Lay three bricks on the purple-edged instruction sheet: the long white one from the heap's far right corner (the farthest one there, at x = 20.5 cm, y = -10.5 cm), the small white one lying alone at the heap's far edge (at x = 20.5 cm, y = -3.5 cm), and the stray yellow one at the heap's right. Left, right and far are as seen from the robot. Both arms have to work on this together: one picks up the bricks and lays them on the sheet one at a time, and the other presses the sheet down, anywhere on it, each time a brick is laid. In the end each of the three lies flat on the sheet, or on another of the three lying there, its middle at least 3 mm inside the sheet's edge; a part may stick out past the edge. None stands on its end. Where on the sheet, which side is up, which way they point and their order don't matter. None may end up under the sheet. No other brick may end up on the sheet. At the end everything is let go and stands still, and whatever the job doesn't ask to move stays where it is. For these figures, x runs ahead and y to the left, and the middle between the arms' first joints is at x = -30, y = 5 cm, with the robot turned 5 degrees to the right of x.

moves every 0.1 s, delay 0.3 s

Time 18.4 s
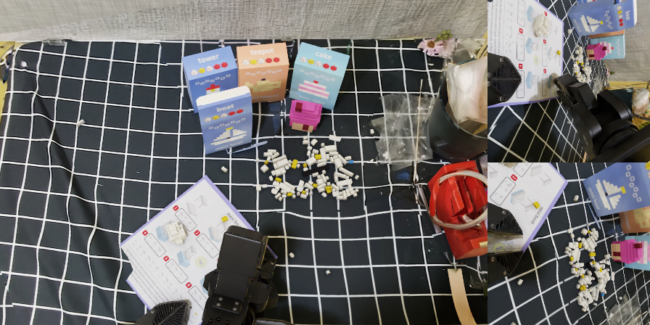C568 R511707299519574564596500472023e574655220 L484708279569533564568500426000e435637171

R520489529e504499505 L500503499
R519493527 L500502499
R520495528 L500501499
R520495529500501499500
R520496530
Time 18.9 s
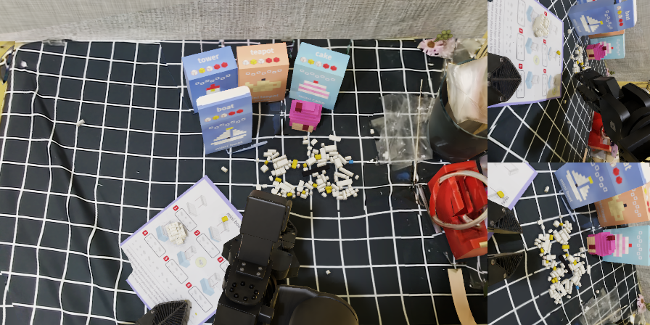C568 R518701309519573565596500471026e577655223 L484708279569533564568500426000e435637171

R520498531500501500500
R521498529
R520499529
R520501530499501500500
R520501529
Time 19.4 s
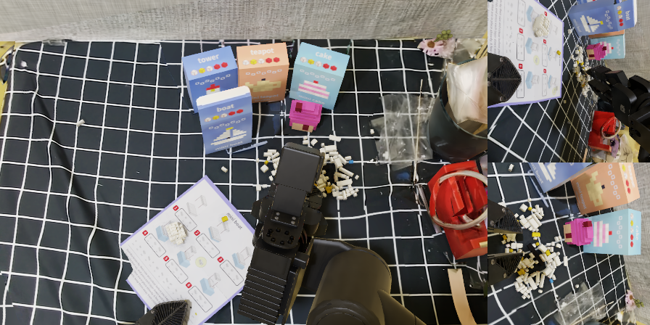C568 R528700322520574565596500470026e582654230 L484708279569533564568500426000e435637171

R519502530499501500500
R518505528
R517504526499502500500
R511503517
R506505513
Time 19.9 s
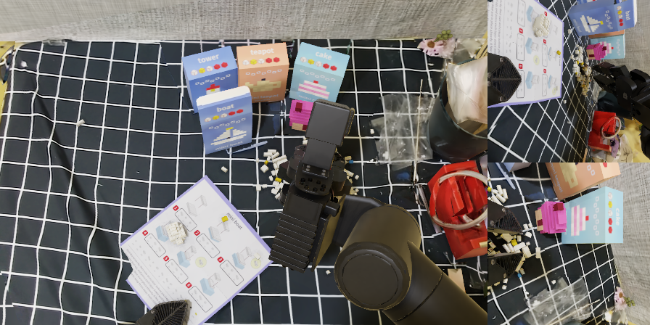C568 R537702335520575563595500470026e585652237 L484708279569533564568500426000e435637171

R503508510
R503509509e503496510
R502507507e504495510
R502505506
R501505504
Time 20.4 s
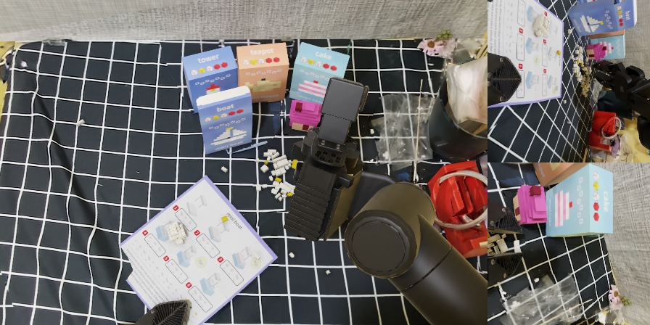C568 R542705343521575562595500468026e585650242 L484708279569533564568500426000e435637171

R501505504
R501504504
R500503504
R500503503
R499502501e504497506
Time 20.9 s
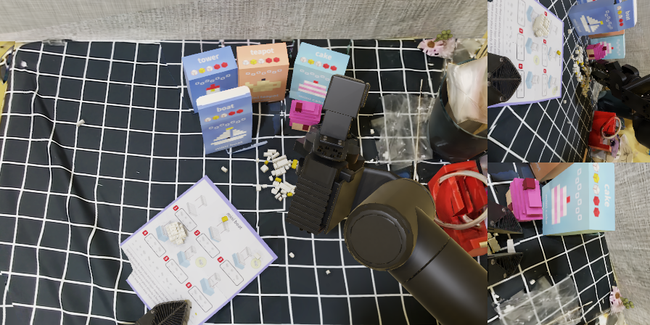C568 R543708345521575562595500468026e586649244 L484708279569533564568500426000e435637171

Re505497506
hold
hold
hold
hold
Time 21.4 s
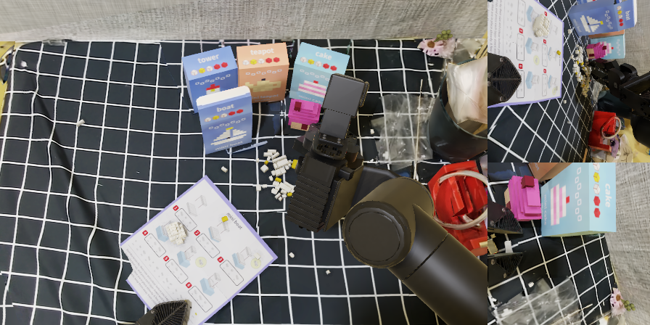C568 R543709346521575562595500468026e586648246 L484708279569533564568500426000e435637171

R501500500500500500484
R501500500500500500484
R500500500500500500488
R499500500500500500494
R499500500500500500494
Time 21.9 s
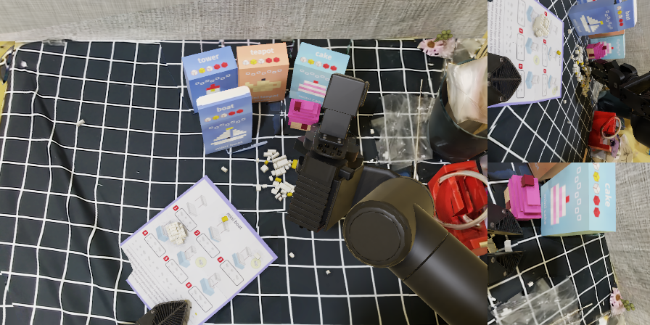C568 R543709346521575562595500468020e587648246 L484708279569533564568500426000e435637171

R500500500500500500494
R496492495500499500504
R493484489501498500500
R486482481502497500500
R481485474502497499500
R481489476502497500500
R478492476
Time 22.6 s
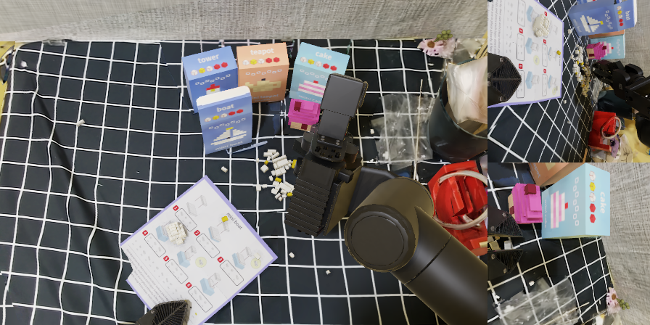C568 R541704344520575563595500469017e587648245 L484708279569533564568500426000e435637171

R477494474501498500500
R473495470
R483498481
R482500481500499500500
R480500477501499500500
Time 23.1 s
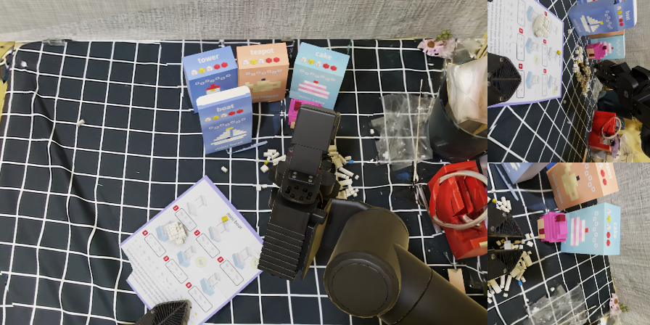C568 R531699332519573566596500472017e586650240 L484708279569533564568500426000e435637171

R472502470
R483501481
R483503481500498500500
R480506478
R474509472
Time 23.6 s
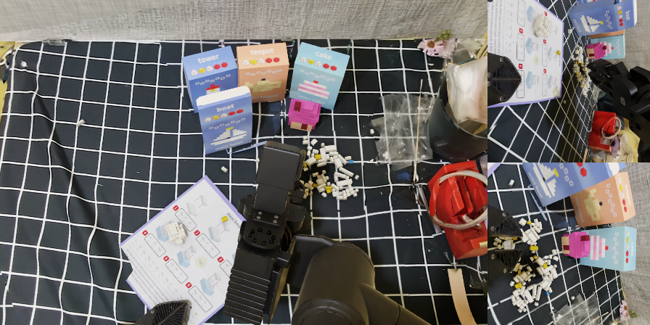C568 R521699321518572567597500474017e581653235 L484708279569533564568500426000e435637171

R483507481499499500500
R488508485498499501500e491503487
R491510488e491502488
R490511487
R492509490498500500500
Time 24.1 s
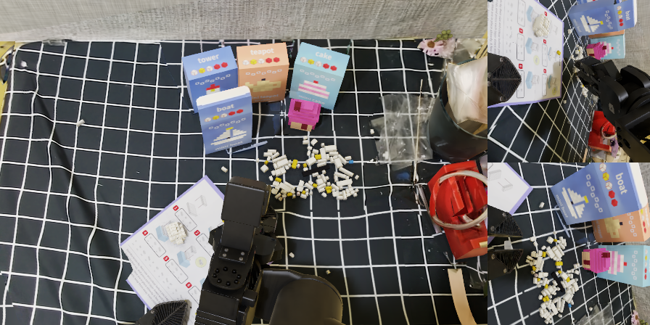C568 R511702313517572567597500476017e575654231 L484708279569533564568500426000e435637171

R493507491
R495505494
R495505494
R495504494
R495505494499499500500
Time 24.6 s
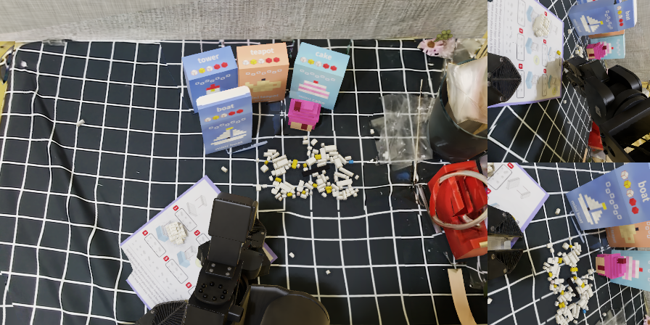C568 R508705308516574566597500476017e572655228 L484708279569533564568500426000e435637171

R495505495
R497503497
R497501497
R499500499
hold
